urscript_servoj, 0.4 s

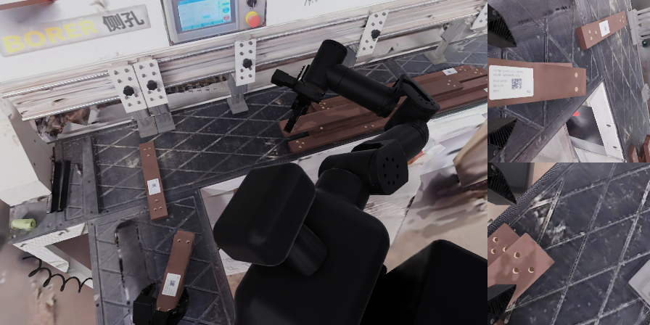R joints -138 -116 127 -118 -43 89 34, 282 -563 121, 21 3 -98, 14 -99 0, 95. L joints 22 72 -20 -130 33 14 -18, 290 122 59, 33 -75 -58, -91 -41 0, 87. Camera -1 179 1032, 30 -46 -84, -83 -55 0
servoj([-2.4109, -2.0274, 2.2141, -2.0550, -0.7566, 1.5510, 0.5867]) # right
rq_move(30) # right
servoj([0.3764, 1.2626, -0.3478, -2.2776, 0.5753, 0.2363, -0.3070]) # left
rq_move(50) # left

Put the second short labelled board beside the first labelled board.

rq_move(29) # right
servoj([0.3554, 1.2321, -0.3710, -2.2571, 0.5514, 0.2383, -0.3211]) # left
rq_move(165) # left
